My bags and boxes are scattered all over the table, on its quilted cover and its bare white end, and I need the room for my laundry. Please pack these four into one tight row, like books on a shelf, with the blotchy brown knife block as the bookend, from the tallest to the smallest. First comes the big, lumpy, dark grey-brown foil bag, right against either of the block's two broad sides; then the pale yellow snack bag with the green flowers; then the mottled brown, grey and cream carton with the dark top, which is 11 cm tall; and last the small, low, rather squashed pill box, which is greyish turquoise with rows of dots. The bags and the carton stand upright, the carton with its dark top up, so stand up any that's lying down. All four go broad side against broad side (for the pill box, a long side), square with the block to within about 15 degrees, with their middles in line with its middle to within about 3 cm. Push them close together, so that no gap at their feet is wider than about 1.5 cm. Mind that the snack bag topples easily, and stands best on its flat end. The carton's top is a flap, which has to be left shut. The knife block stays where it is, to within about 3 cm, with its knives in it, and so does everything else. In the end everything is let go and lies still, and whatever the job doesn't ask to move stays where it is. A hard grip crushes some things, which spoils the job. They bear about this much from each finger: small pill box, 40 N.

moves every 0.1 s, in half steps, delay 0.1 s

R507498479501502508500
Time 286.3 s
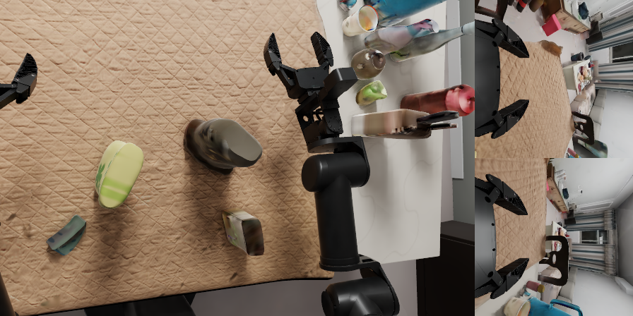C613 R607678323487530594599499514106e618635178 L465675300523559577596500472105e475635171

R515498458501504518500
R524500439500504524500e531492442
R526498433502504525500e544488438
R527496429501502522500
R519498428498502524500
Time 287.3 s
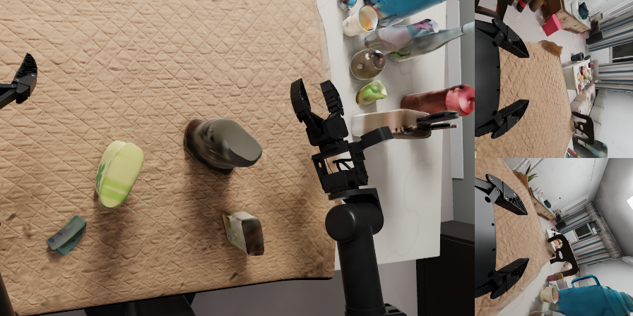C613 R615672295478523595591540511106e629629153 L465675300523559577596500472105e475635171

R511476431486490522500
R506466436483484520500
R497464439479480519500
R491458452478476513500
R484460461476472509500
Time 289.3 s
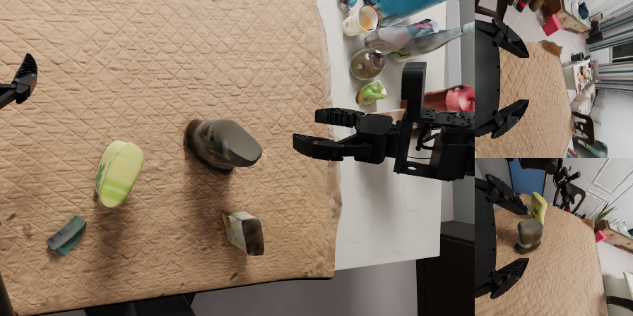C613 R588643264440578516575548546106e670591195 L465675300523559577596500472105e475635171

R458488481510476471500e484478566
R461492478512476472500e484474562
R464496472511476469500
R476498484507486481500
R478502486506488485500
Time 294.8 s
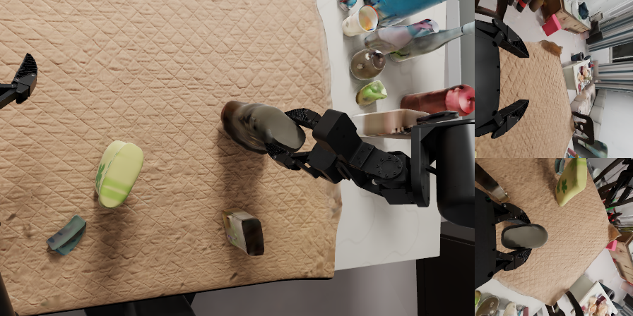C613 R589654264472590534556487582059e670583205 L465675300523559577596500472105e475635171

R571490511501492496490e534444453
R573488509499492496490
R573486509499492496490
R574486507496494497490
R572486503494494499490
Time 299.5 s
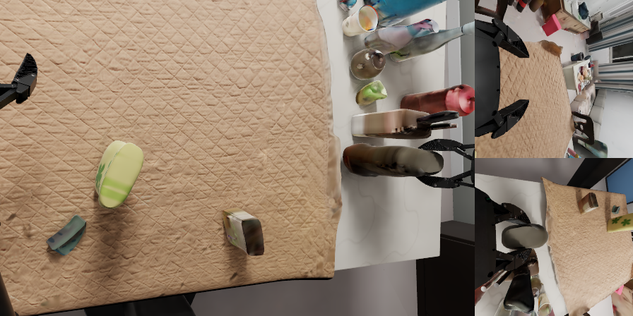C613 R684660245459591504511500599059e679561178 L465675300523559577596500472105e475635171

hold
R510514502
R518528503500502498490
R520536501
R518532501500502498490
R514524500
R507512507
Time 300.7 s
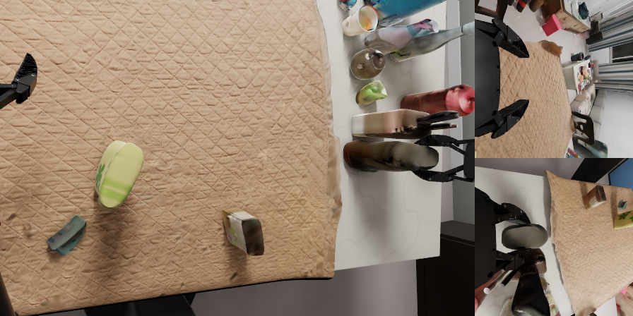C613 R690667248460592505512500599059e679568183 L465675300523559577596500472105e475635171

R499504506
R499504504500500500514
R497502504500500500507
R498502502500500500505
hold
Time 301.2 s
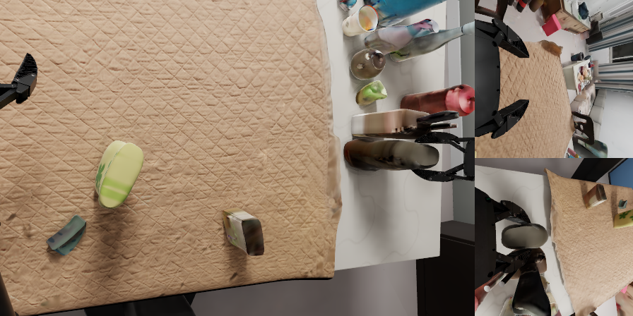C613 R690667249460592505513500599066e679569184 L465675300523559577596500472105e475635171

hold
hold
R499502496500500500514
R498502490500500500514
R500500488500500500511
R500502490
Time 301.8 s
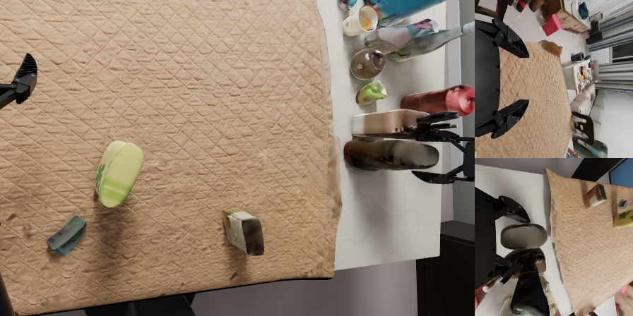C613 R689667249460592506512499599077e679568184 L465675300523559577596500472105e475635171

R499502494
R499502496
R501502496
R501502496
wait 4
R509476495 L478498501501506504500
R517452493 L453496501503512509500
R527434494500500500506 L438498499502514510500
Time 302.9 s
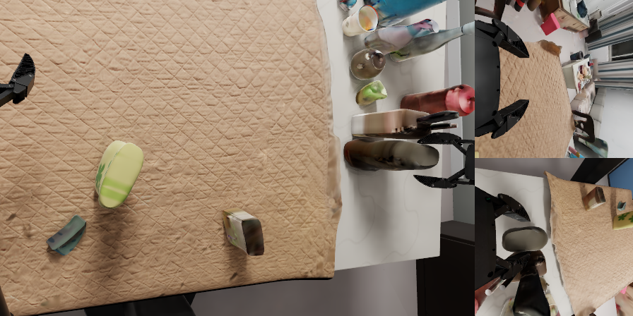C613 R690665246460591505512500599079e679567182 L463675300525559577595502468105e472635171

R527430496502500500506 L442500497502512510500e432476498
R522446499 L456500497501508508500e444478495
R492454499499486504511 L476504496499504504500
R462454496497472510510 L498504498
R442468507498468512512
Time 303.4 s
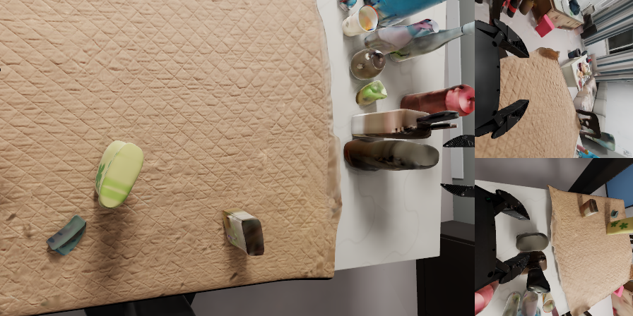C613 R691650243456590499503503600091e679563181 L453674300527559576592508461105e461631171

R434486506498468510508
R424496507498466512505
R424494505498466512500
R424494507498468510500
R426494505500468510500 Le488494498
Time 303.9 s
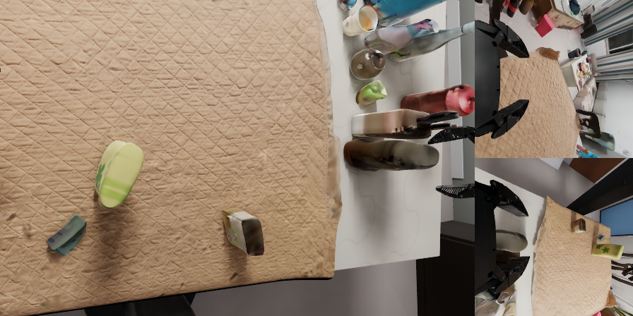C613 R673648243451585482474505596100e679567185 L453674300527559576592508461105e461631171

R426494505500468510500 Le488494498
R427496503500470510500
R424494505503470509500
R425494503503472507500
R425494503505474507500
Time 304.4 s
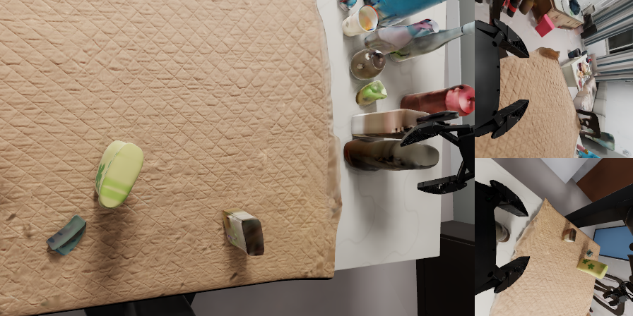C613 R657647243450582470451502587100e678570188 L453675300527559576592508461105e460630171

R427494503505476505500
R426494505508476503500
R424492505507478505500
R424492505510480503500
R426494505510482502500
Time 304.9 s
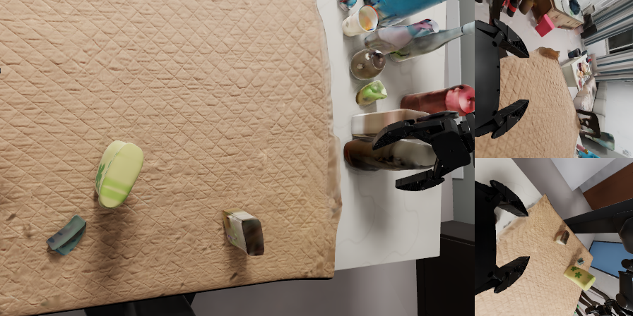C613 R639646243454581464435496576100e677571190 L453675300527559576592508461105e460630171

R427492503510484502500
R427492503512486500500
R424492505512488498500
R427492503512488498500
R425492503512490498500
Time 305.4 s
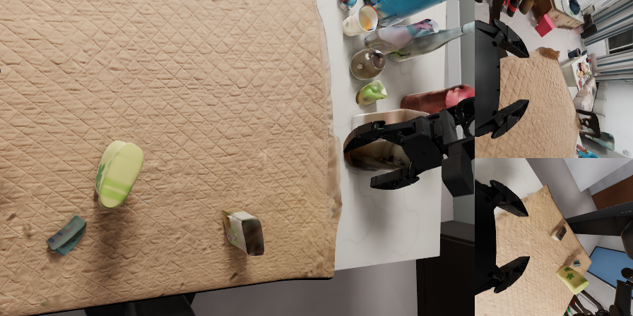C613 R621645243459585466426491567100e677572192 L453674300527559576592508461105e460630171

R424492505513492496500
R424492505513490496500
R424492505513492496500
R424492505513494494500
R426492505513494494500
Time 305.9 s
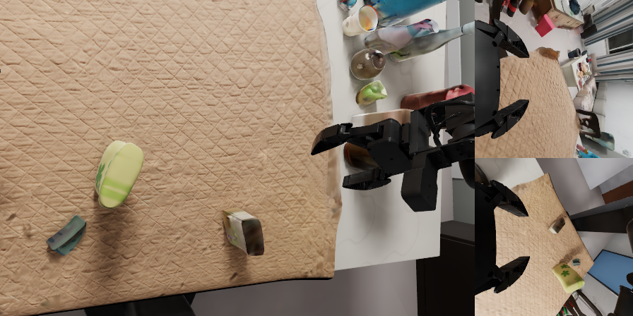C613 R601645244466590473421488561100e675575197 L453674300527559576592508461105e460630171

R424492505511494496500
R424492505511496496500e478540537
R425494503509496493500e471546542
R423496502507496495500
R423496502505494495500
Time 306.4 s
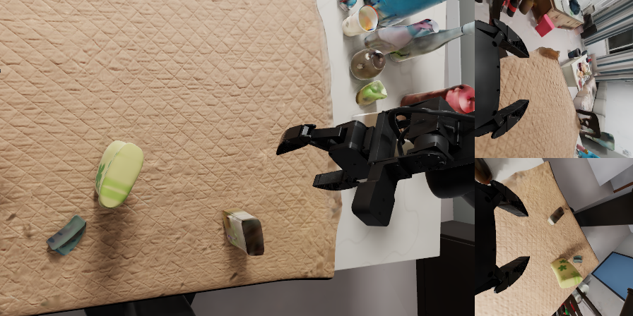C613 R585644245472594479419489558100e670582205 L453674300527559576592508461105e460630170

R424496505505494495500 Le490496500
R422496504505496497500 Le490496498
R425498503503496496500
R425498503501494496500
R426498507501494496500e441500566
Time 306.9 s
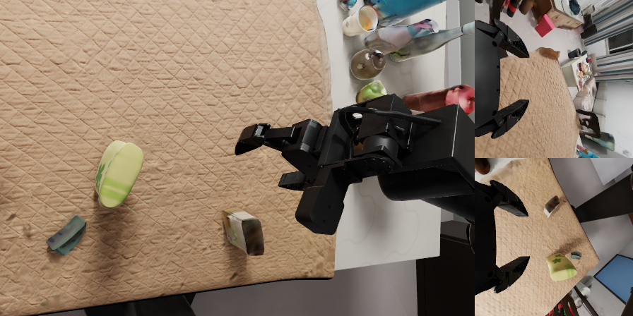C613 R564644245477595480416492554100e656591221 L453674300527559576592508461105e459630170

R426500509498496498500e442490564
R430500509498494498500
R428500507496494497500
R428502507496494497500
R428502509496494499500e432484548
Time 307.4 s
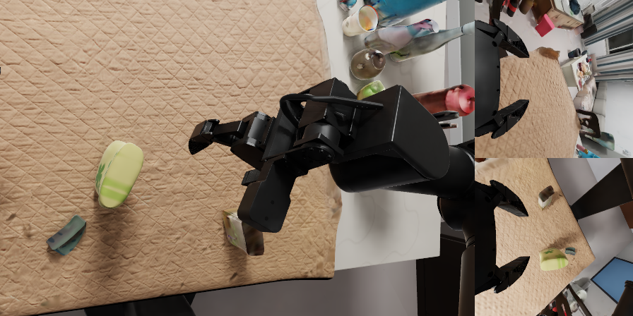C613 R546645246480595475414495550100e639592234 L453675300527559576592508461105e459630170

R428502509494494499500e432476546
R431502514496494497500
R428504509496494499500
R434506506494494501500
R445506506494494501500e444482522
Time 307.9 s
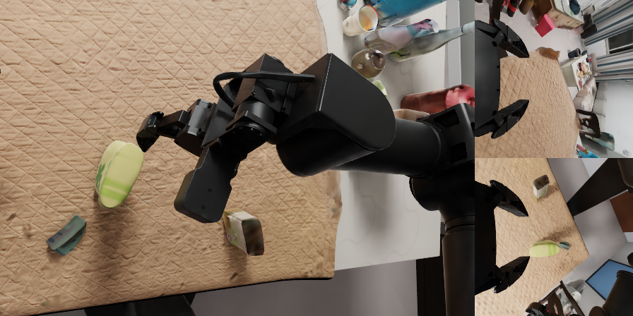C613 R528646248482593469411498545100e623590243 L453675300527559576592508461105e458630170

R456504507496496499500e456474522
R476500511
R479502507498498500500
R477502505
R477502503498498502500e478484509
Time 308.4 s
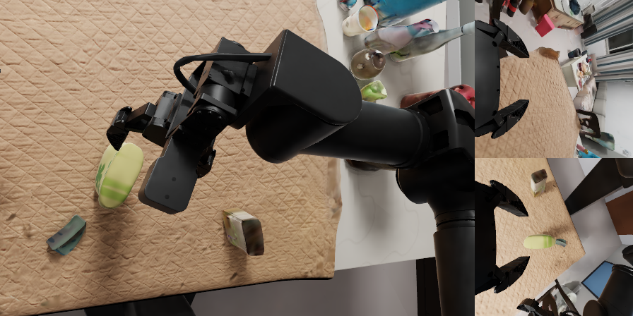C613 R521647248483592466410500543100e615588246 L453675300527559576592508461105e458630170

R482502501e484480510
R487502508
R485500504500498500500
R483500504
R483500504498498500500
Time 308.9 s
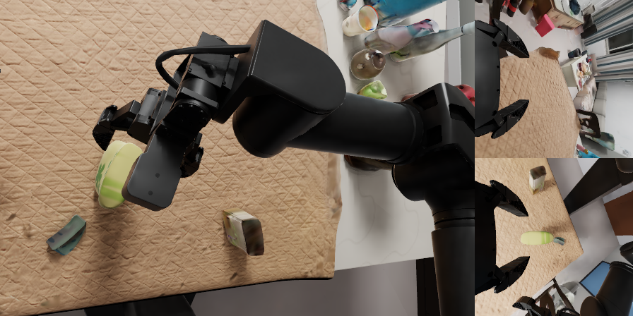C613 R517648249483592464409500542100e610586247 L453675300527559576592508461105e458630170

R490500502
R496498501e497488504
Re501488504
R501498504
hold
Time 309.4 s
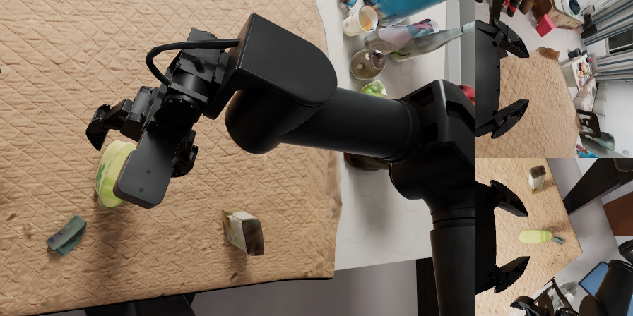C613 R516648249484591462409501541100e608585247 L453675300527559576592508461105e458630170

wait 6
R495522491
R493544483
R492560472500498500500
R490562472
R490556472498500500492
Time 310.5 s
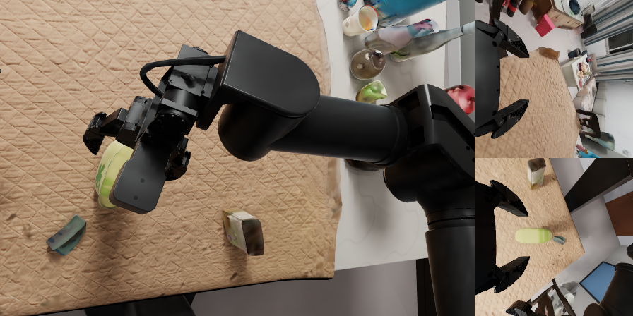C613 R514656246483592464409499541100e608588246 L453675300527559576592508461105e458630170

R492552474498500500492
R493548479500500500480
R493548479500500500483
R495528483498500500460
R498512490498500500460
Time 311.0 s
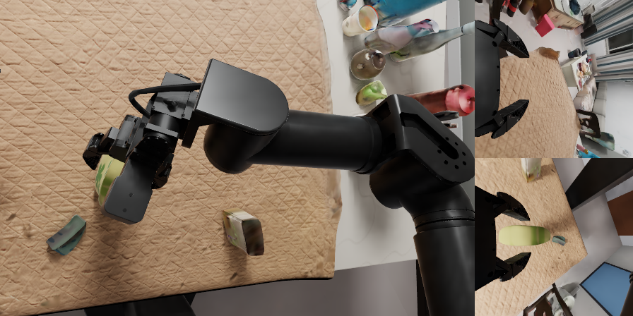C613 R512667242482592464409499541078e606593244 L453675300527559576592508461105e458630170

R498502498500500500460
R498502498500500500460
R500502498498500500460
R500502498498500500460
R500502498500500500460
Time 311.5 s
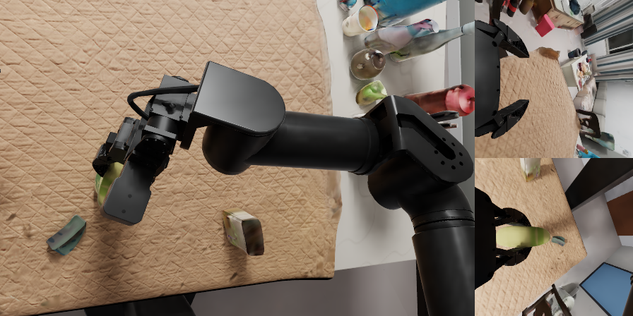C613 R512668241482591464409499541046e606594244 L453675300527559576592508461105e458630170

R500502498500500500460
hold
R500460498
R500418498
R495430503
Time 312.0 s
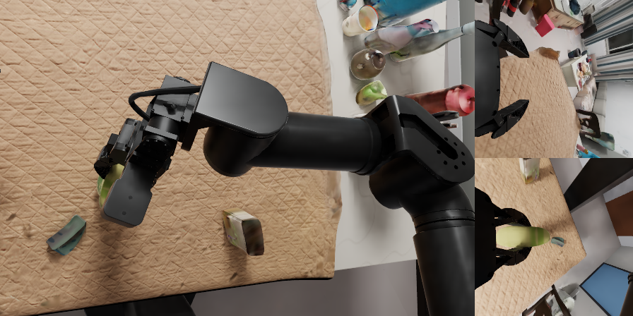C613 R512664240483591463409500541046e606593244 L453675300527559576592508461105e458630170

R495470505
R502496502
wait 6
R511492496500510502490
R522488491502518502490
R536482489501528504490
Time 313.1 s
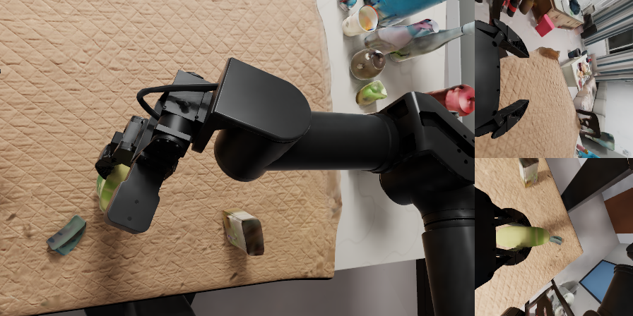C613 R513657241480592465411498545046e610590245 L453675300527559576592508461105e458630170

R543478484501534506490
R550476487501538508490
R551476486501538508490
R554478490501538508490
R554478490501538508490
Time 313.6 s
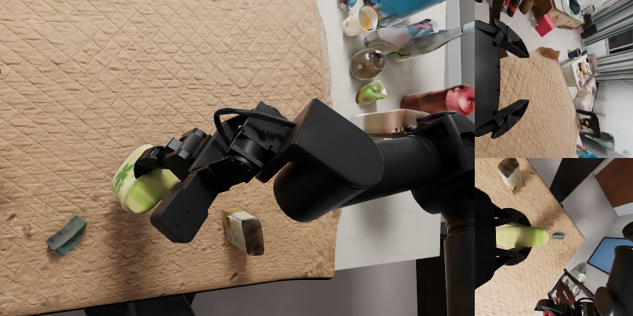C613 R525651239466591475431493572046e629592240 L453675300527559576592508461105e458630170

R558478493499538508490
R560478493499538508490
R565478500499538508490
R564478502497536508490
R566480506497536508490
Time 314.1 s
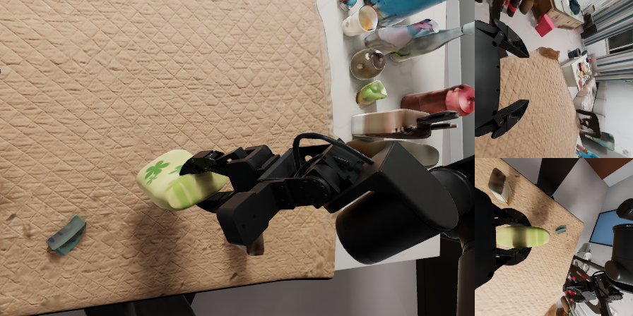C613 R543645239453588490462490592046e648597225 L453675300527559576592508461105e458630170

R566480508495536507490
R568480508493534507490
R567480510495532505490
R571484511493528503490
R571484509493526503490
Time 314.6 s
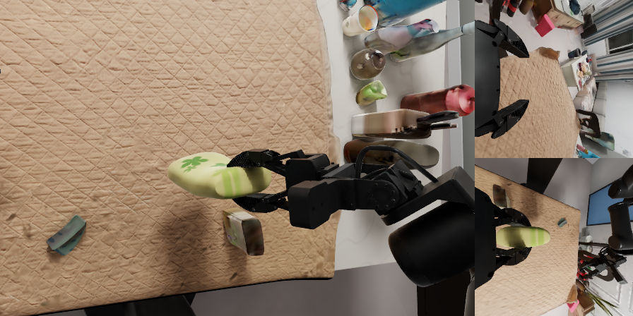C613 R558641240447585499488494599046e660598210 L453675300527559576592508461105e458630170

R571486511493526503490
R572488507491524503490e545466434
R574490507492520501490e546452436
R577490514492520499490
R575492510490520498490
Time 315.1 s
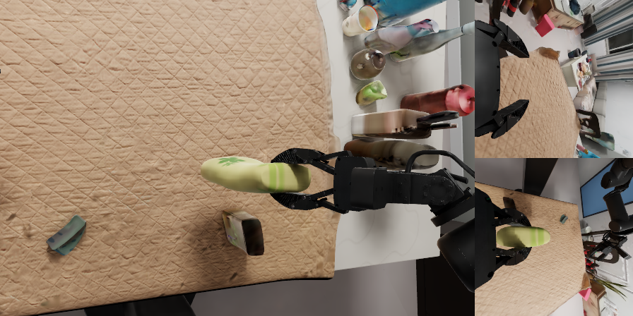C613 R576637242446584502507502600046e671591193 L453675300527559576592508461105e458630170

R576492506490518498490
R576492504490516498490e527444439
R577496502490516498490e517458440
R579498500490514498490
R577500498490514498490
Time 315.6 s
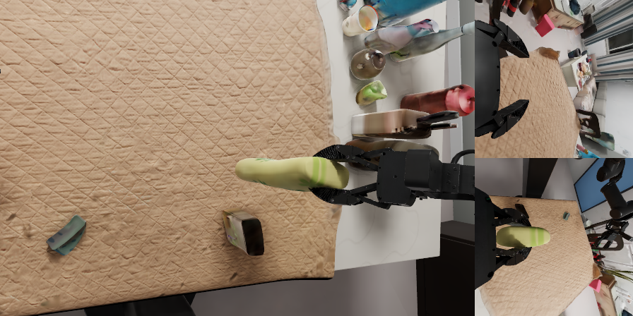C613 R596634242447585503521510597046e677582177 L453675300527559576592508461105e458630170

R574502495490512498490
R574504495492510499490
R574506495492508499490
R574508491492506499490
R575508489494504497490
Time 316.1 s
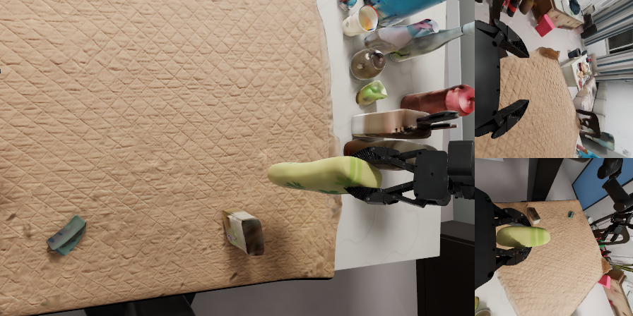C613 R615634241448585500527516595046e675583165 L453675300527559576592508461105e458630170

R573510489494504497490
R573510487
R575512485498502498490
R573512485
R573514483499502496490
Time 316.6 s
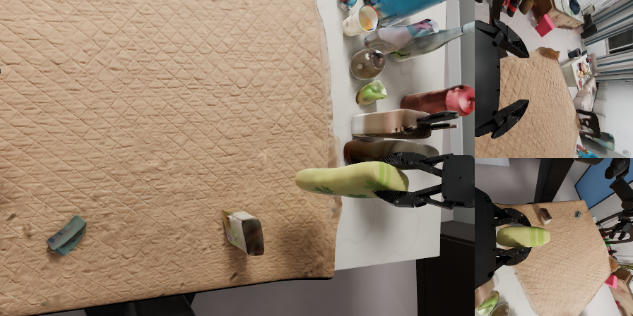C613 R632635238450586499528518595046e673584156 L453675300527559576592508461105e458630170

R574514481499500496490e497482469
R572514481501498496490e498476471
R574516479501498494490
R575518475501498494490
R570518476503498496490
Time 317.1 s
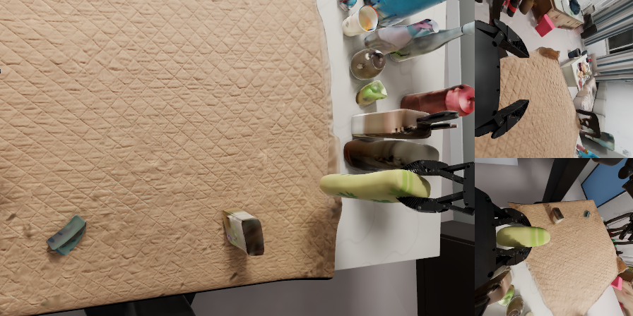C613 R648638234453588498525515596046e672582150 L453675300527559576592508461105e458630170

R570518476505498497490e497478477
R571518474505496495490e499470480
R572520468503496494490
R571522470505496495490
R571522470505494495490
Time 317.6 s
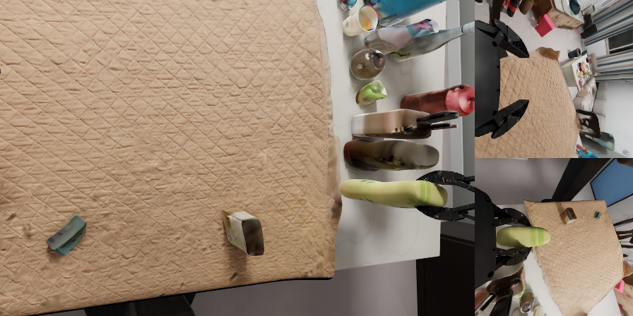C613 R665642228457590501521509597046e671579145 L453675300527559576592508461105e458630170

R569520472505494495490
R567522470507494495490
R567524470509494495490
R560536477507494495490
R555548486507496495490
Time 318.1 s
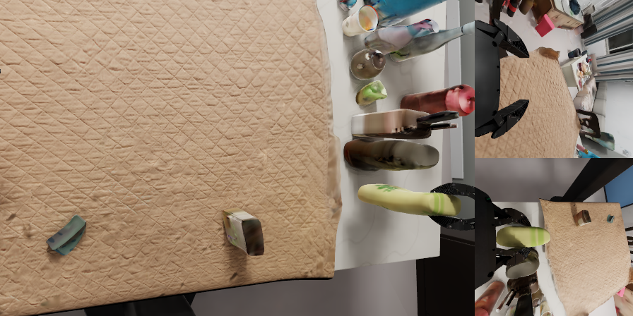C613 R684648221461592505513501599046e670580145 L453675300527559576592508461105e458630170

R532554501e512496524
R515552510e514490528
R505546509
R502528500
R502522502
